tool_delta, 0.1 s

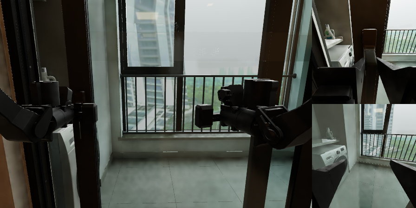R 180 134 565, -28 3 96, 96 0 28, 86. L -283 146 616, -4 5 100, 100 1 4, 18. Camera 365, 0 20 98, 100 0 0

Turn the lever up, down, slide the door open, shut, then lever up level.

R500500500 L501507500497500496484
